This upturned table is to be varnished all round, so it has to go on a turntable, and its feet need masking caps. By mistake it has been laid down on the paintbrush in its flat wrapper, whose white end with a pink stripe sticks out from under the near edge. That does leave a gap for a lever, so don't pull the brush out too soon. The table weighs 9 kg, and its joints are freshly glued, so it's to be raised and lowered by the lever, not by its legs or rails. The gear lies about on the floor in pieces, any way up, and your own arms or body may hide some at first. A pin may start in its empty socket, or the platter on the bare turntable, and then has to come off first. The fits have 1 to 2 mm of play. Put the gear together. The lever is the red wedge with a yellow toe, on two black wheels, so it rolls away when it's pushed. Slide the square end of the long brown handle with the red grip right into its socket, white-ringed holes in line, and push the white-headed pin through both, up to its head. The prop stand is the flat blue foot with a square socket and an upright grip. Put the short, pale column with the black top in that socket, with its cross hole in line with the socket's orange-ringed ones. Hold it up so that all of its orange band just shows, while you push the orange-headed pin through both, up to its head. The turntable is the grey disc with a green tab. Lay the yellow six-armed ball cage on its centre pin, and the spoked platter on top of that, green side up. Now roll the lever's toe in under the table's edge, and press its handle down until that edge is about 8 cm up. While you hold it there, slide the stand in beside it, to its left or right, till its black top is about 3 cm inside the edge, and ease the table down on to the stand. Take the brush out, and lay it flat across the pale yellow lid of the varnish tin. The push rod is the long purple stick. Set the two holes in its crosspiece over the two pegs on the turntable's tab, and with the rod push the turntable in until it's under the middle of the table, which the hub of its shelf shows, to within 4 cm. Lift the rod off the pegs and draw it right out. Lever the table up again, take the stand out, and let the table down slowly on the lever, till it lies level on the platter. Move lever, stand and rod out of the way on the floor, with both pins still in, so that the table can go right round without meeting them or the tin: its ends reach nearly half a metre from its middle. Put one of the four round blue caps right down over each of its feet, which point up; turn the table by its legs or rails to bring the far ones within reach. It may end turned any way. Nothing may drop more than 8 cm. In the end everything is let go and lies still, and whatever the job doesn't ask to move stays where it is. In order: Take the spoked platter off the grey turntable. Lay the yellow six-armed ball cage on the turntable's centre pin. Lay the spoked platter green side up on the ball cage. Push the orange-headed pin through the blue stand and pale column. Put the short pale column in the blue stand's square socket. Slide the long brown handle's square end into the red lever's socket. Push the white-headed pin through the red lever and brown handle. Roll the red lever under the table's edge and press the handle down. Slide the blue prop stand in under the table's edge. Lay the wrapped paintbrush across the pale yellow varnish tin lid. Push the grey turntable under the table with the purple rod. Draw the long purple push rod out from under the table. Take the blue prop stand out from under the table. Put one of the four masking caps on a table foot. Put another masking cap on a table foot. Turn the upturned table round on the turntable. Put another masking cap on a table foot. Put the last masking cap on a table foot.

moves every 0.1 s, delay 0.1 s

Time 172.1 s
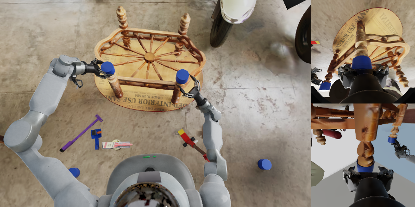C572 R550748364436455562431498427096e584752231 L437753384557569544439500580096e381681264

R546527466486506500500 L506513501511492489500
R552528464479509500500 L506514501511492489500
R553527460477510499500 L505514502511492489500
R552523461478509500500 L505515501511492489500
R551523461478510501500 L504515502511491490476
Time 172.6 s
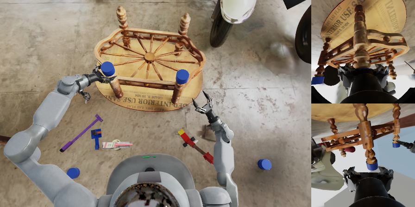C572 R575765346447480583422472444096e594750202 L439760386560546565427498569096e376692255

R552525462478512500500 L504515502510491490476
R551525461479512501500 L504513502509493490483
R552524462479513502500 L504511502508493491500
R552526462479514502500e512470457 L503506501505495495500
R551525463480515502500e511470462 L503502499502498498500
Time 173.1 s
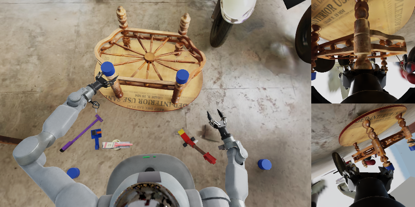C572 R601782326469515594415452480096e600739175 L440768386556528578419500558073e377701251

R550526463480515501500 L506496497
R550526462480516502500 L509497494
R551526463482517502500 L514497488501499499500
R551527463483518502500 L518497484
R551529462483519502500 L528498478500500499500
